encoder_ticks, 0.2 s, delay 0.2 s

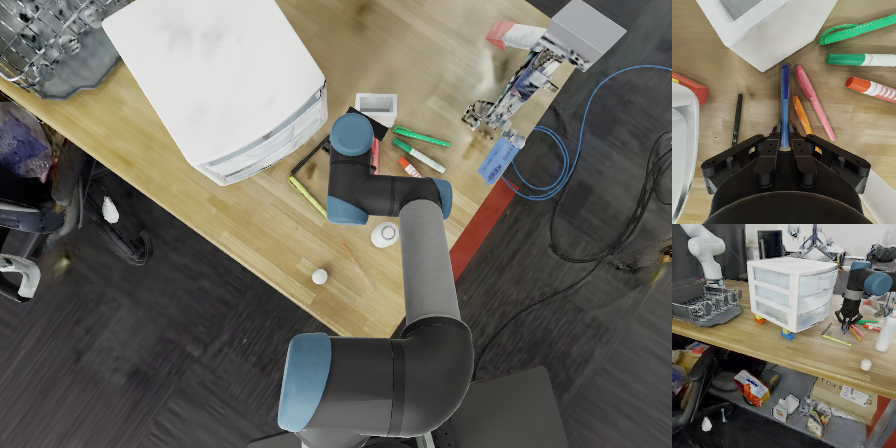R joints -198 -47 92 -135 -90 27, 677 -78 24, 0 0 -100, -70 -71 0, 9. Camera 459 7 1217, 8 -2 -100, -24 -97 0
-204,1516,3096,508,1023,2353,9

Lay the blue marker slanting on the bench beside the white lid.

-174,1429,3196,493,1027,2395,0
